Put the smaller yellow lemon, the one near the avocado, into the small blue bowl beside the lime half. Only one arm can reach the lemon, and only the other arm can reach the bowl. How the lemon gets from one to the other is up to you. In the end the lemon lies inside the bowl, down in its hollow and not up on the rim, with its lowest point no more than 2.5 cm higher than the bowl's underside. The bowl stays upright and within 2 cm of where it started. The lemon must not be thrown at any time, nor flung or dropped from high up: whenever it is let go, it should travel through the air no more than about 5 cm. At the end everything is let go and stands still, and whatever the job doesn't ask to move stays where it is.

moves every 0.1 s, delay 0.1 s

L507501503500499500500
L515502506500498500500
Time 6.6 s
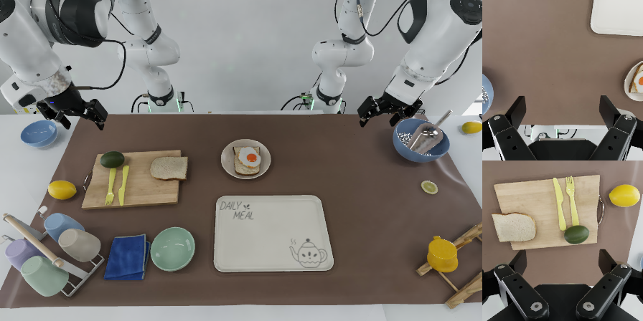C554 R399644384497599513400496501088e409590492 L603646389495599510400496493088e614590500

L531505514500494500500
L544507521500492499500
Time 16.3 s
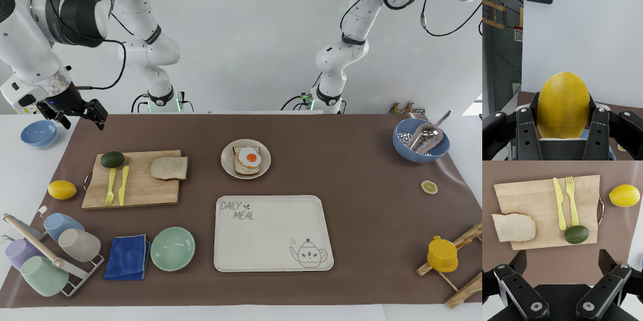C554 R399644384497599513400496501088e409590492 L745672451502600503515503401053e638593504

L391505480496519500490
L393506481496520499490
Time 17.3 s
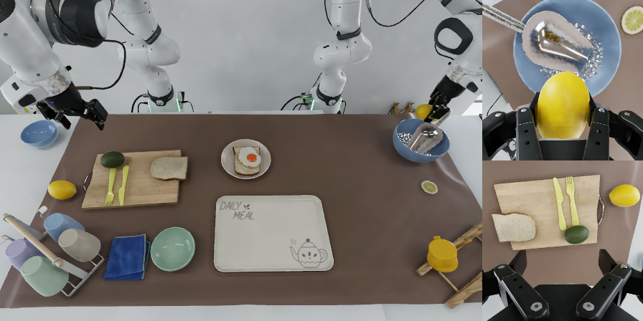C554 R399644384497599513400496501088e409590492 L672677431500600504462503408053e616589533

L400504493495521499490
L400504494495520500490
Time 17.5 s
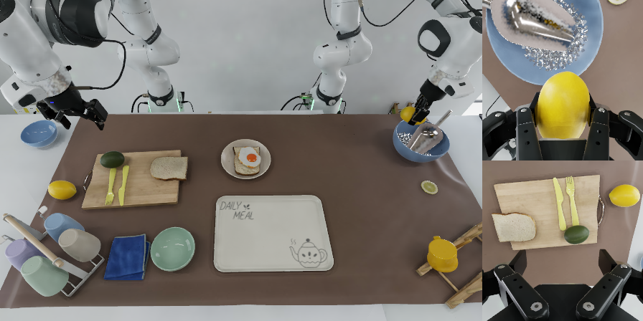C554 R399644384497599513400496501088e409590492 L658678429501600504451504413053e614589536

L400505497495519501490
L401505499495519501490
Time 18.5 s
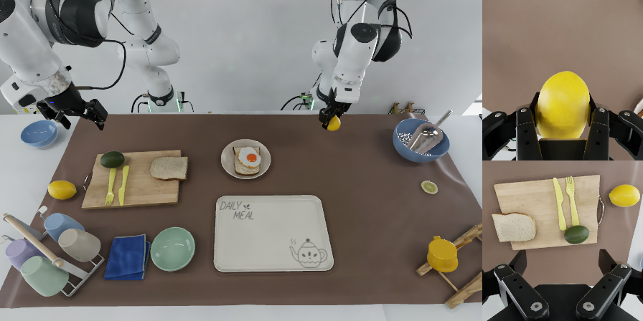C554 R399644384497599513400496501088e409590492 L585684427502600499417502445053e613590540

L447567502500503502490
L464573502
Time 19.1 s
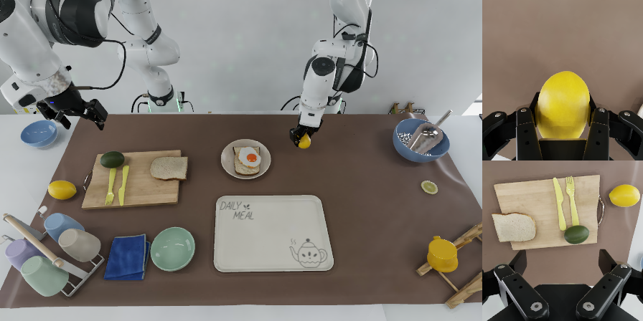C554 R399644384497599513400496501088e409590492 L567711427501600500414501450053e609588522

L500526502
L501520502
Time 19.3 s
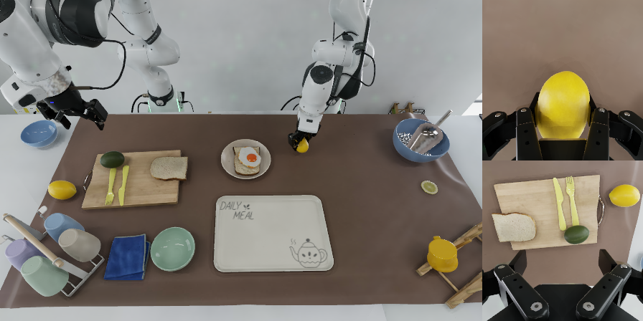C554 R399644384497599513400496501088e409590492 L567717427500600501414501449053e608588518

L502513501497499499490
L503509501497499499490
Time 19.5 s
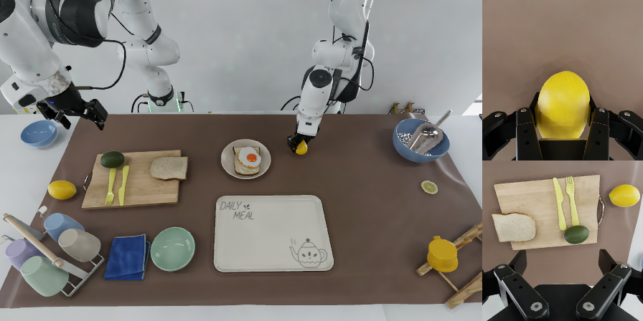C554 R399644384497599513400496501088e409590492 L566720428500600501414500449053e608588516

L504505500497499499490
L504502500497499499490
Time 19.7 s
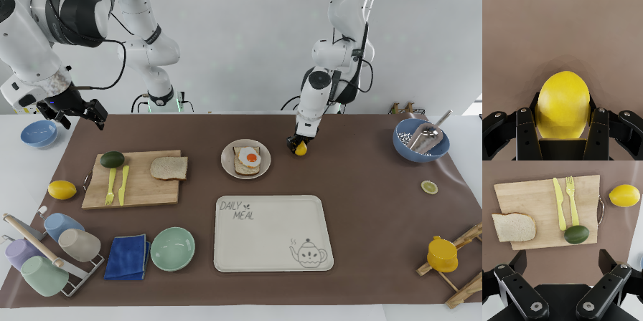C554 R399644384497599513400496501088e409590492 L566721428500600501414500449053e607588515

L504501500497499499490
L504501500498499499490
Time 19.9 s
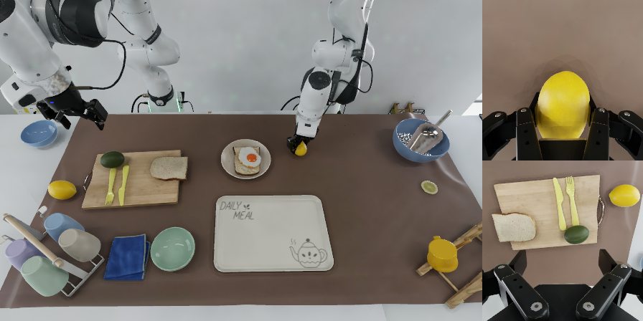C554 R399644384497599513400496501088e409590492 L566721428500600501414500449053e607588515

L504501500498499499490
L504501501
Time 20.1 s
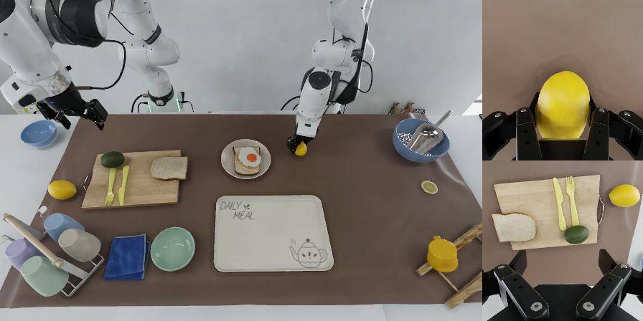C554 R399644384497599513400496501088e409590492 L566721428500600500414500449053e607588515

L503500501
L503499501
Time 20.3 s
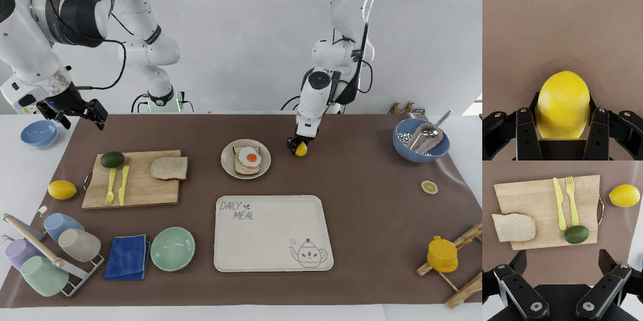C554 R399644384497599513400496501088e409590492 L566722428500600500414500449053e607588515

L503499501
L503499501
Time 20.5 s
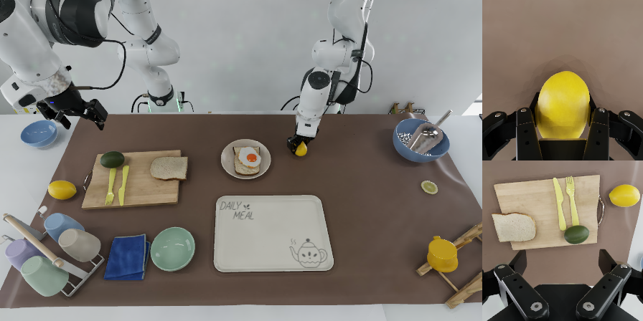C554 R399644384497599513400496501088e409590492 L566722428500600500414500448053e607588515

R507502502 L503499501499500499532
R515504504 L503499502499500499532
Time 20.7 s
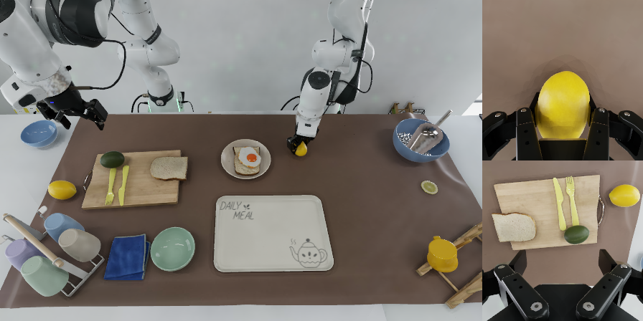C554 R399644384497599513400496501088e409590492 L566722427500600500414500448053e607588515

R530508509500498500500 L503499502499500499532
R544511513 L502499502499500500523
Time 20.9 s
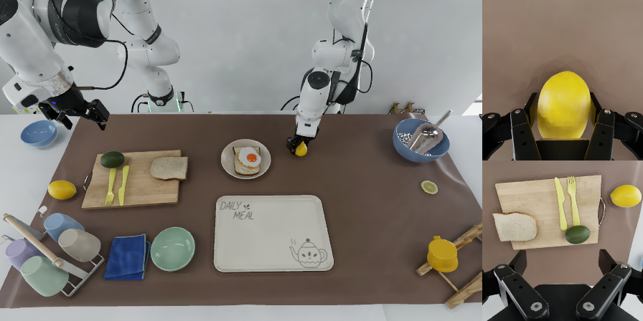C554 R401645384496599514400496500088e410590492 L567722428501600499414500448067e607588515

R559515518498497499500 L501492501499500500511
R569516523497497499500 L500487500
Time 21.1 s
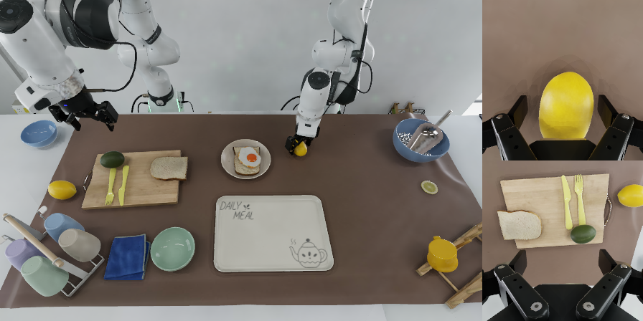C554 R407647385496599515400496498088e411589493 L567722428501600499414500448085e607588515

R578517529496495498500 L500474500
R583518533496495498500 L500463501
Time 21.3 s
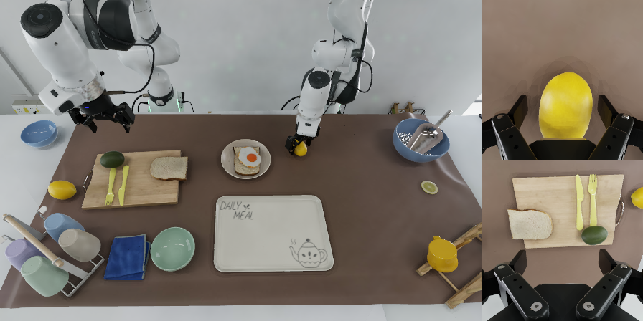C554 R418650386495599514400496495088e412589495 L567721427501600498414500448084e607588516

R585519534496494497500 L501446502
R585520534496494497500 L501432502
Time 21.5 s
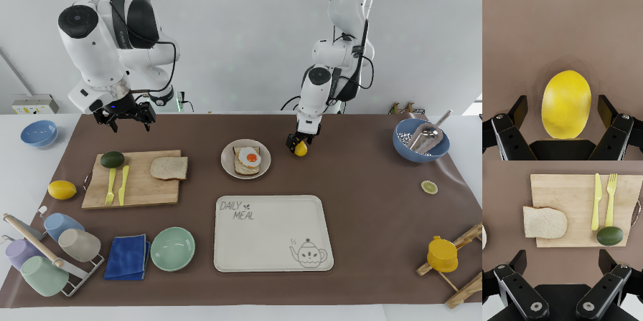C554 R431652390495599513400496491088e414588498 L567717427502600498414501448084e608588519

R584521533497493497500 L510421503
R583522532497493497500 L518415504502500503500
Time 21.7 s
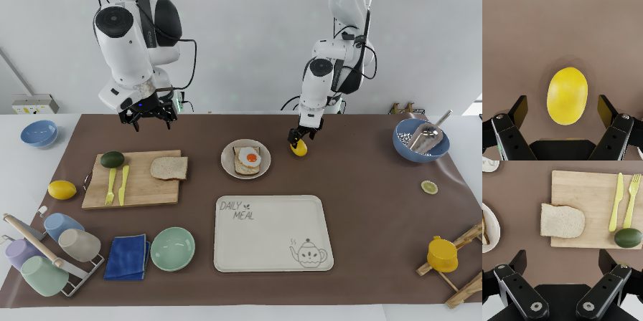C554 R445656394495599511401497486088e415588500 L569708427504600497415502448084e609588525

R583521531497493497500 L535422505502501504500
R583521530496492497500 L548431506502502504500
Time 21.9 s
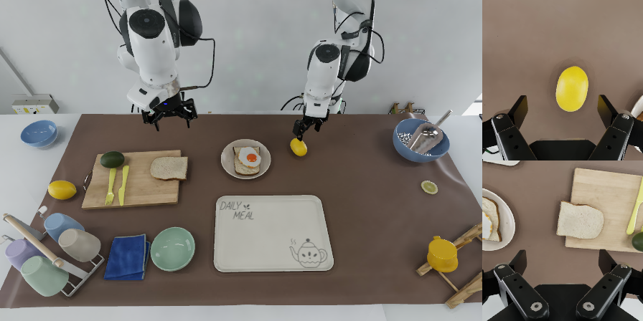C554 R458659398495599510402497481088e417588501 L573697427505600497416502446084e610589533

R584521528497492497500 L562450506502503504500
R585521526497492497500 L572465506502503504500
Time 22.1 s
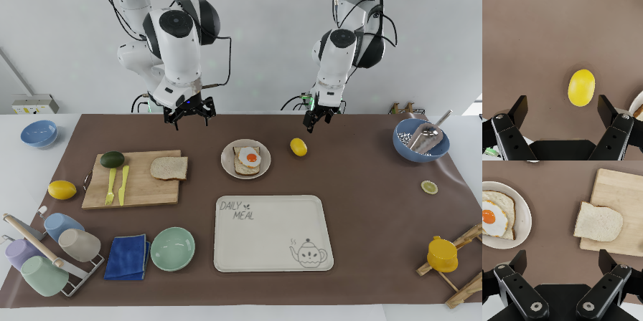C554 R471662403495600508403497476088e419588502 L581687427504600497416502446084e612590540

R586523524498492497500 L578478506502503503500
R587524521498492497500 L581486507502503502500
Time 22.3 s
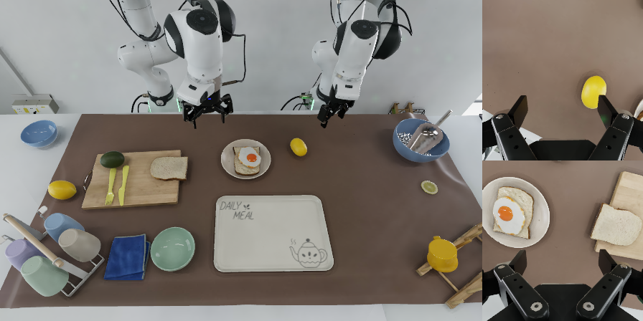C554 R484665407496600506404498471088e421588502 L592681427503600497416501446084e613591544

R588525520499492497500 L581490508501504502500
R589523517499492497500 L581491508501504502500
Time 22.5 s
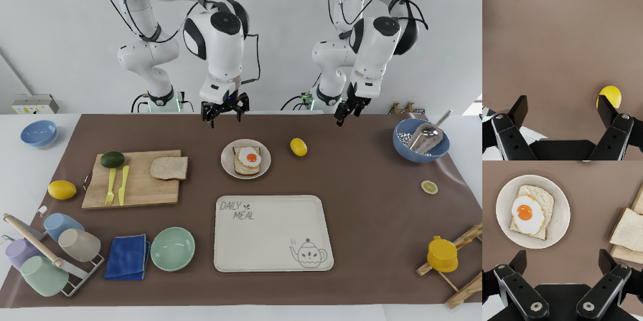C554 R496669412497600505406499466088e424589500 L606679427503600498416501445084e614592546

R590522515498493498500 L581490508501504502500
R590521513498493498500 L580490508501504502500
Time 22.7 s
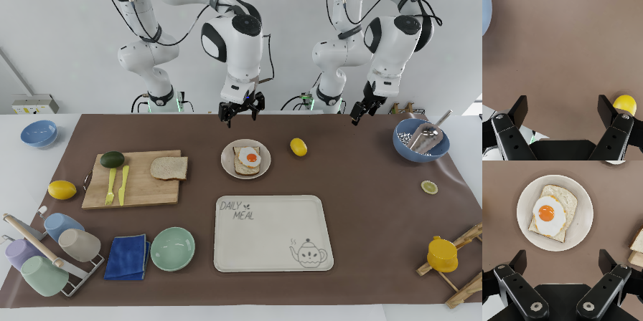C554 R509672416498600505408500461088e427590497 L619679427503600498416501445084e614592547

R591521512497493499500 L572489507501504502500
R592522512497493499500 L564488504501504502500
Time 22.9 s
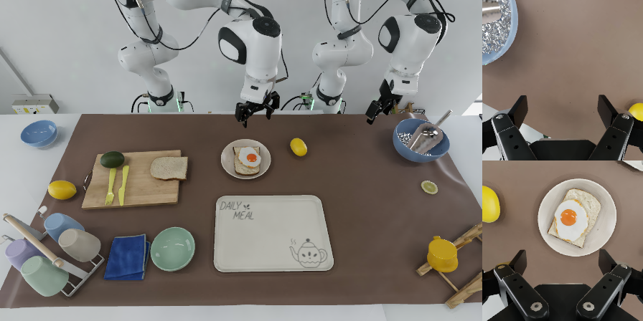C554 R522675420499600504410501457088e432593493 L632678428503600498416501445084e614592547

R592525512497494499500 L550489502501504502500
R592528512498495499500 L540490499502504501500
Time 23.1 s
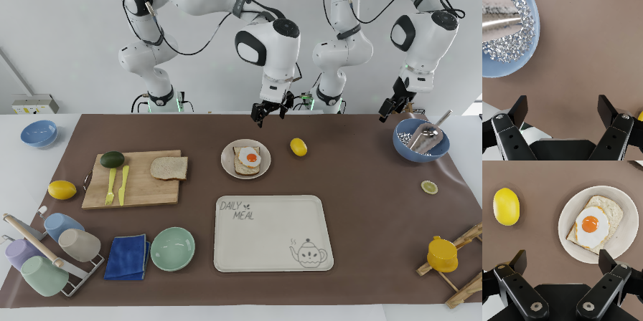C554 R535679424499600503412500453088e439596489 L642677430502600497416500446084e615592547

R582535508498497499500 L527493497502503501500
R572540505499498499500 L519495496503503501500
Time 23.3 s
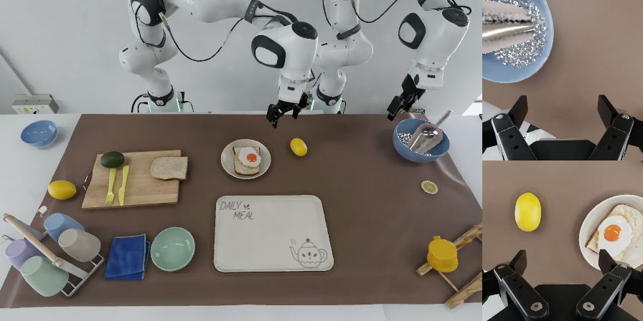C554 R548683427499600502414500450088e446601486 L648676430502600496416500446084e615593548

R552544500 L512498495503504501500
R537544496 L508499495504504502500
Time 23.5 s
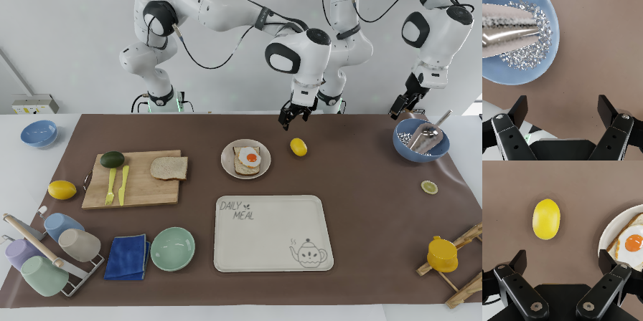C554 R557690429499600502415500448088e453607482 L650675430502600496416500445084e615592547

R522538493 L506499495503504502500
R513530493 L505499495503503502500
